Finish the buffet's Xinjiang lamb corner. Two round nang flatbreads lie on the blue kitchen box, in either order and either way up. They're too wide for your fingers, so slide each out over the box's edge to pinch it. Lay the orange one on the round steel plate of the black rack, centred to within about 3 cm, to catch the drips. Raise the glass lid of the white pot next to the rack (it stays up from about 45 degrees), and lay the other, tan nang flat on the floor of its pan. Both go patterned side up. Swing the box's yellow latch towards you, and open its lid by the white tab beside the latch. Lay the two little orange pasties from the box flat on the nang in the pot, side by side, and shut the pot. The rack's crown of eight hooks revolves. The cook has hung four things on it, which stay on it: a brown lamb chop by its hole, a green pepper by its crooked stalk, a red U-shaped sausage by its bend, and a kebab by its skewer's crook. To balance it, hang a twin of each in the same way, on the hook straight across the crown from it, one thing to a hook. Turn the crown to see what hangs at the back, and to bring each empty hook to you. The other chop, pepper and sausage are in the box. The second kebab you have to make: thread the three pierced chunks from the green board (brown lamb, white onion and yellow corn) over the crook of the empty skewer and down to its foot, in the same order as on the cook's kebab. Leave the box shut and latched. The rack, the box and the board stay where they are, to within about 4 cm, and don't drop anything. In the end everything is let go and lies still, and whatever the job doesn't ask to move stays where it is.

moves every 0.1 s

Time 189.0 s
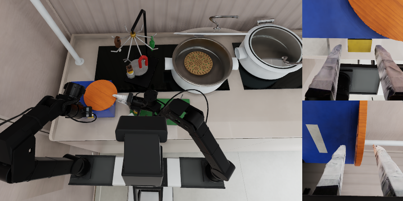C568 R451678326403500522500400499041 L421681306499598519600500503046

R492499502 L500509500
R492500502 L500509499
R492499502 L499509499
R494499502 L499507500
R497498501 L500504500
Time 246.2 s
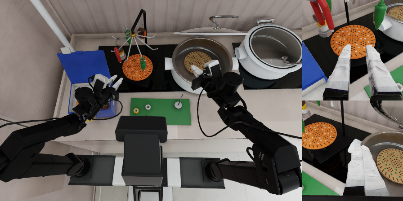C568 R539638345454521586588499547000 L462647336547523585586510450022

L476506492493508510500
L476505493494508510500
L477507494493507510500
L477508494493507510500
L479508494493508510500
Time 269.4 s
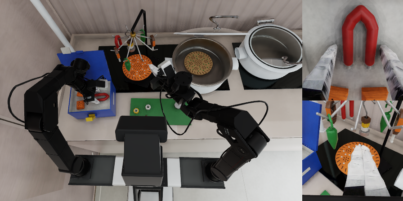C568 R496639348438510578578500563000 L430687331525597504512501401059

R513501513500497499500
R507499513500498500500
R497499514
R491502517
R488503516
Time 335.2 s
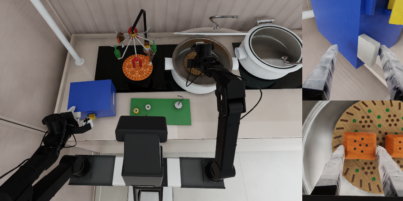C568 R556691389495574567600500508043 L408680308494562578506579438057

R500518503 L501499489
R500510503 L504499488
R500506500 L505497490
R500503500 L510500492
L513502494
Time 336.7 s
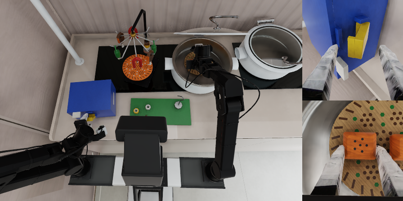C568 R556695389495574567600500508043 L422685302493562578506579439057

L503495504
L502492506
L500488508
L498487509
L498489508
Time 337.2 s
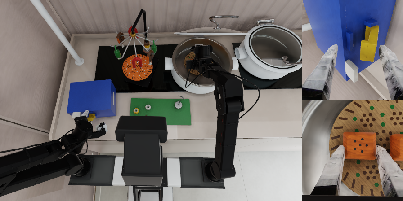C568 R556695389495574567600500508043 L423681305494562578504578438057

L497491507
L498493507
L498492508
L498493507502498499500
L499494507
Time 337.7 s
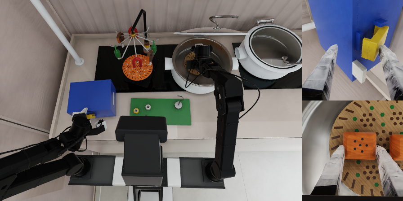C568 R556695390495574567600500508043 L422679307494562578504578438057

L499494507
L499495508
L499496506
L499498503
L499498501
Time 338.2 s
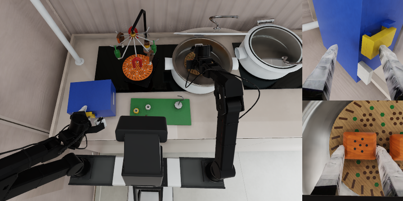C568 R556695390495574567600500508043 L422678309493562578505579438057

hold
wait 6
L500500502
L500500504
L500500504
L500500503
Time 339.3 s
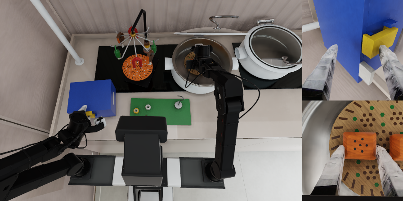C568 R556695390495574567600500508043 L422678309494562578505578438057

L500501502
L500501502
L500500502
L500500503
L500501502
L500501502
L501500503
L501500503
L500501502
L500500502
L501500503
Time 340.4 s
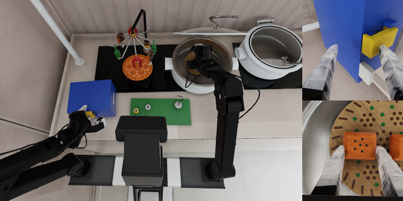C568 R556695390495574567600500508043 L422678309494562578505578438057

R500500500500500500514 L501494496501499500490
R500500500500500500510 L502487490501499500490
R500500500500500500507 L504477490501501499493
L506472492501503498500
R501491497 L505468496501502498500
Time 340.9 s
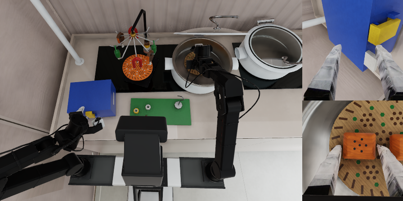C568 R556695389495574567600500508053 L422670306492562578505578438047

R501482495 L505469497
R501469491 L507477500500501497500
R501460488 L509486501499502496500
R500460487 L509492501498502496500
R501463483502499498500 L512499502497502495500
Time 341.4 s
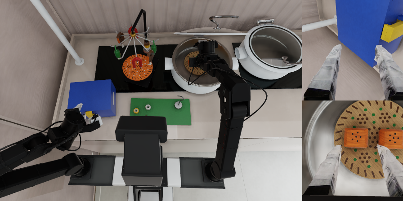C568 R557682384496574567600499507053 L425661306497563577508577437047

R502466479502498496500 L515504503496502494500
R501466475503497496500 L516508504495502494500
R499479484502498498500 L509505504497501497500
R501484480502497496500 L514510506495501495500
R503485473503495492500 L524516507493503490500
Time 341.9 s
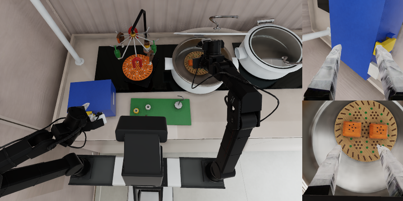C568 R559670375498572569599491512053 L432663308508568573514571431047

R503482472504495493500 L524517508493502491500
R503476472506495493500 L521519508492502492500
R504478470505495491500 L522521507491503491500
R503478467505494490500 L522521508492502491500
R503472471506493489500 L524523508491502491500
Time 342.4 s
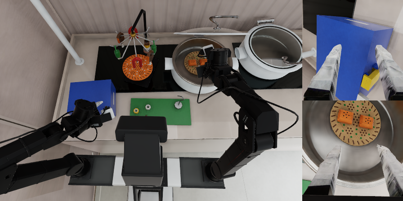C568 R561660362503566575595474519053 L445669311526573564522560423047

R503470473506493488500 L527525508490503490500
R502474479505494491500 L522522507491502492500
R501473482505493490500 L523524508490502492500
R502470484506492487500 L528525508490503489500
R501475487505494490500 L521523507491502492500
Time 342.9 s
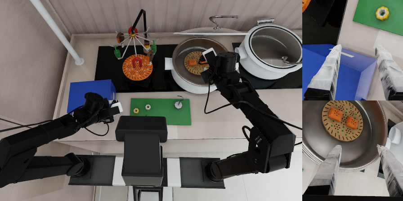C568 R563646353506558581584453527053 L458676315544573552528544415047

R500472490506494491500 L521526506491503493500
R501468491506493488500 L526526507490503490500
R500472492505494491500 L521523506491502492500
R500469494506494491500 L521526506490503493500
R500468496505492488500 L527526507489504490500
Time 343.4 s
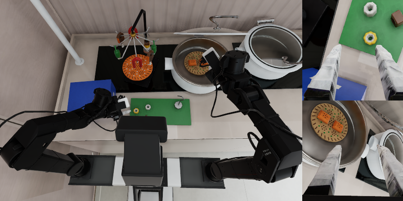C568 R563634350507551586570436532053 L471683318560569540528528408047

R500472497505494491500 L522524506491503492500
R500471498506494491500 L522527507491502493500
R500470498506493488500 L527526507490503490500
R500474499505494491500 L522524505491503492500
R500474501505494491500 L522527506490503492500
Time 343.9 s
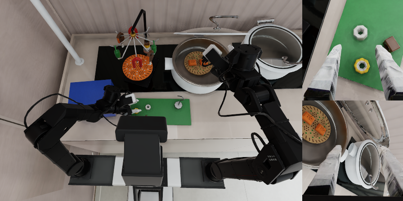C568 R563621350506542590552422533053 L483691321574562527526511404047

R501473503506493488500 L527526508490504489500
R501478504505495491500 L522524507492503492500
R503481508505494490500 L509521503494501498500
R503479513506491486500 L502513499496500501500
R505481522507491484500 L501505499
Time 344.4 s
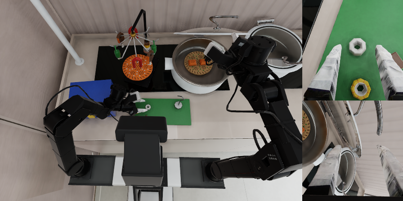C568 R564610354501533594528409531053 L489697323580557520524501403047

R505484528508492484500
R506493535507492485500 L501501499
R506498538507492486500 L500502499
R505500527504496491500 L500502499
R503501524503498495500
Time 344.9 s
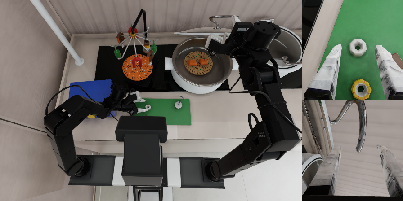C568 R566608368495524597503403524053 L489697323580557520524500403047

R501499523503497495500
R502500522503497496500
R500504519
R500502515
R499501512
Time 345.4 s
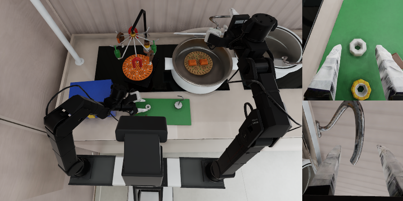C568 R566608377493521598498402521053 L489697323580557520524500403047

R499501507
R499501506
R499500507
R499501508
R499503508
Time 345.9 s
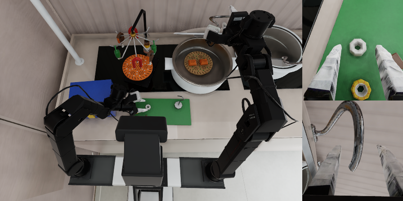C568 R566609381493521598498402521053 L489697323580557520524500403047

R499503507
R499501505
R500500502
hold
hold
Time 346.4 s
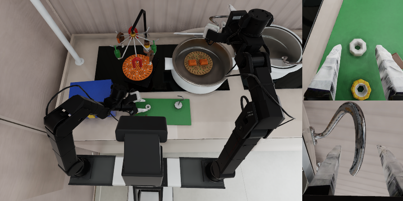C568 R566609383493521598498402521053 L489697323580557520524500403047

hold
L504507500500498500500
L506513501500497500500
L507515498
L505515497499499501500
L505513499
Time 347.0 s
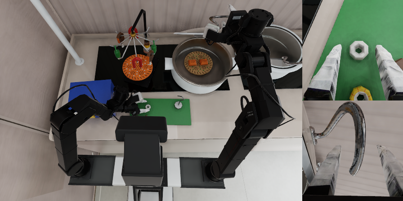C568 R566609382493521598498402521053 L492701324579557523528500404047

L505511499
L503509499
L503508499
L503507500
L504508500
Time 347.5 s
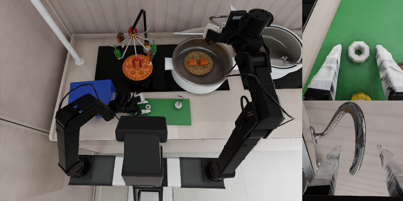C568 R566609382493521598498402521053 L493704324579557523528500404047

L504507500
L503505500
L501502499
hold
hold
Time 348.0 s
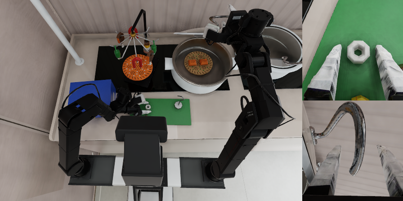C568 R566609382493521598498402521053 L494706324579557522528499404047

hold
R499500500500500500463 L501499500501500500469
R500500500500500500463 L501499500501500500469
R500500500500500500476 L501499500500500500482
R500500500500500500494 L500500500500500500490
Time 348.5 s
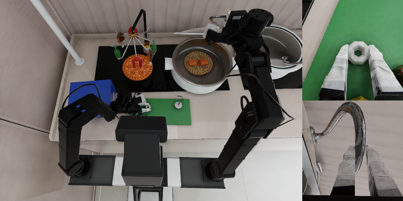C568 R566609382493521598498402521017 L494706324579557523528500404027

L500500500500500500490
L500500500500500500490
hold
R500507493498500500500
R500513487497500499500
R500518481496500499500
R500521479496500500500
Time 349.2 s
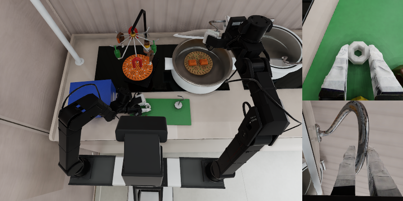C568 R566613378493523597497403523016 L494706324579557523528500404027

R501524478495501500500 L500485500
R500527477495500500500 L500471499
R500527478496500500500 L501462494494497496490
R500528478496500500500 L503455492489495491490
R499528479 L501462487486495490490
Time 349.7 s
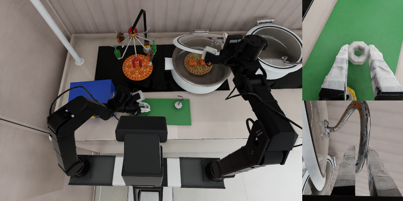C568 R567624368494529596497404529016 L493696321580558518533484407027

R499527480 L500469487486495491490
R499528480 L501475486486495492490
R499529480 L501478486485495492490
R499530481 L502480487484495492490
R499531482 L503483489483494493490
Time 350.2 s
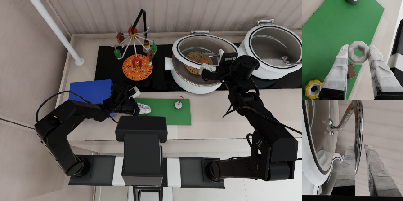C568 R567637359494530595497404529016 L494686315585551511538453420027

R499531483501500500500 L505484491484494493490
R500531484 L507486493484495493490
R499530486502500500500 L508488496483495494490
R499528487503500501500 L509488498483495494490
R499527489 L511489501484495494490
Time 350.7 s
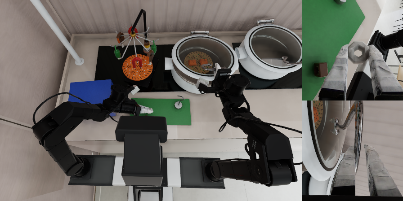C568 R567651352494526596497403526016 L497681312589545504540427445027

R499527491502499500500 L512491502484495494490
R499526493 L513493504483495494490
R499526493502500500500 L513495504482495495490
R499523494 L514496505482495495490
R499521495501500500500 L514496506483495495490
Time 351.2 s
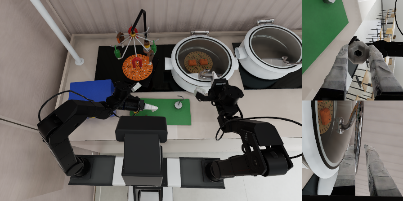C568 R567661350494523597497403523016 L502678313592539501538411473027

R499517496 L514498507483496495490
R499515497502500501500 L514499507483495495490
R499510498 L513500508483495494490
R499506498 L513500507483495494490
R499503499 L512502508483495495490
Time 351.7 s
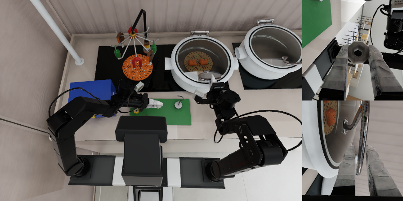C568 R567666349494520598498402520016 L508675316596529499529405509027

L512502508483495494490
L512503508484495494490
L511504508484495494490
L511505509484495494490
L511506510484495494490
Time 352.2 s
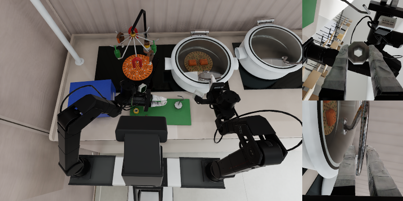C568 R567666349494520598498402520016 L514675320598519501517410540027

L511507510484495494490
L510507510484494494490
L510507509485494494490
L509507508488496495490
L508506506490497496490
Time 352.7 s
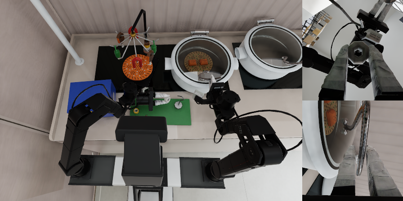C568 R567667349494521598498402520016 L518676324599510507504423564027

L507505507491496497490
L506504506491497497490
L506503506491497496490
L506503506492497496490
L504503503496499498490
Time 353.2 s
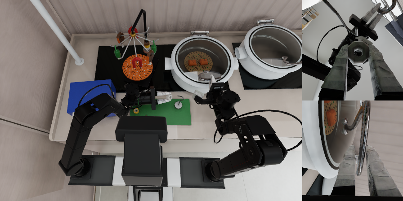C568 R567667349494521598498402520016 L520677327599506511496434575027

L502503501
hold
hold
hold
hold
hold
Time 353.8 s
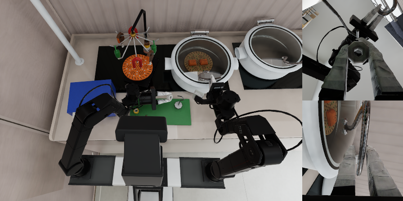C568 R567667349494521598498402520016 L520677327599506511496434575027

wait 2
L506503504500499500490
L511507507
L515512508500499500490
L516516507
L513515505499499501490
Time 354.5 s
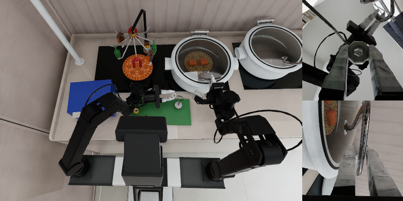C568 R567667349494521598498402520016 L526679331599505513494433574027

L511513503
L508508501
L506504499
L505500498
L507496496
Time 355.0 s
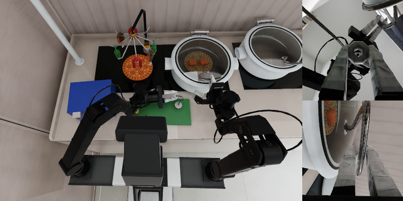C568 R567667349494521598498402520016 L529682331599506513494433574027

L508493494
L509491493
L510488493
L511486492
L507488494
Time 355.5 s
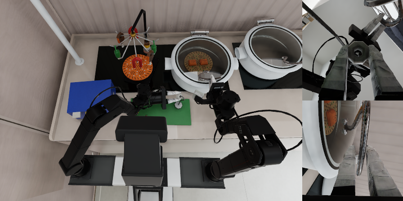C568 R567667349494521598498402520016 L533679329599506513494434575027

L503492496
L501496499
L500498499
L500498499
L500498499
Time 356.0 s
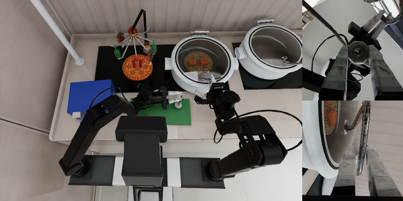C568 R567667349494521598498402520016 L533678328599506513494434575027

hold
hold
hold
hold
hold
R502497487500500500512 L502496499
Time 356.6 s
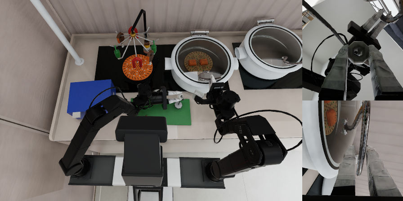C568 R567667348494521598498402521018 L533678328599506513494434575027

R503495476500500500512 L503492498499499499490
R507490471500504507508 L503488498
R511490474500507514500 L502486499502500500490
R512490481500508517500 L501486500504500503490
R513492486500509517500 L500483500505500504490
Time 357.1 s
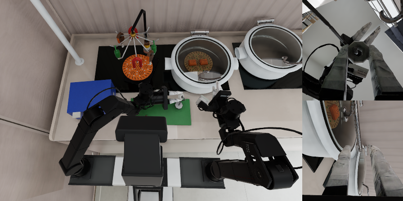C568 R569664338497521598516404521028 L534676328599510514496434575027

R514492488500510516500 L500484500506501505490
R514492488500510517500 L501486500508501507490
R513492489500509517500 L501489501509500508490
R514491490500509516500 L501489500508500508490
R514490490501510516500 L502489500508500508490
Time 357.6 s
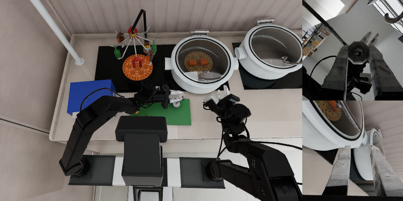C568 R575662332506523597548414517028 L534675328596523515507427568027

R514488490501510517500 L502489500508500508490
R513489490501509517500 L502489499508501508490
R513488490501510517500 L502490499508501508490
R513489490501510517500 L502490500508500508490
R513489490501509516500 L502491500508500508490
